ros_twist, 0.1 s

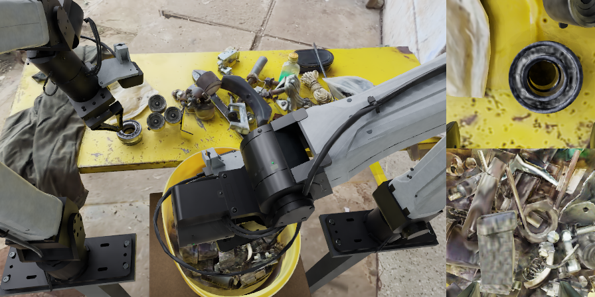R 9 7 84, 24 6 -97, 28 -96 1, 43. L 266 222 79, 16 -24 -96, -88 -47 -3, 72. Camera -174 80 567, 56 -13 -82, -13 -99 6

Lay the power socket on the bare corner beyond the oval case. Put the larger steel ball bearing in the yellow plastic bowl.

right_twist: {linear: {x: -0.017, y: 0.023, z: -0.015}, angular: {x: 0.03, y: 0.05, z: 0.08}}
right_gripper: {position: 0.042}
left_twist: {linear: {x: -0.005, y: -0.007, z: -0.013}, angular: {x: 0.01, y: 0.00, z: -0.06}}
left_gripper: {position: 0.072}
